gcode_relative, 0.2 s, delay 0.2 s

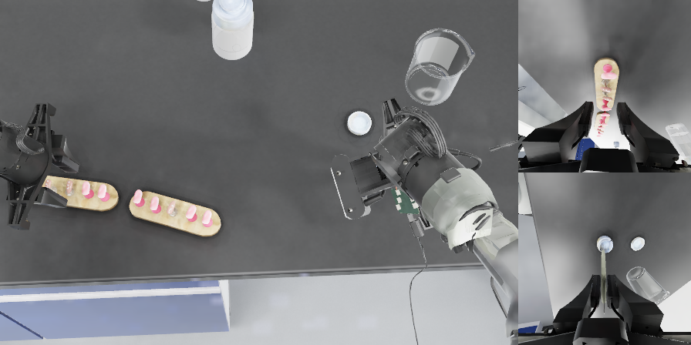R 366 -198 87, 29 -21 -94, 93 28 22, 7. L 378 255 49, -2 -34 -94, 98 -19 4, 34. Camera 11 13 1044, 35 -2 -94, -5 -100 0

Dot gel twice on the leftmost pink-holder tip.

T1 G91 G1 X0.0 Y0.5 Z-0.1 A0.0 B0.0 C0.0 S0.0
T2 G91 G1 X2.0 Y8.7 Z-9.8 A0.4 B-0.7 C0.2 S34.1
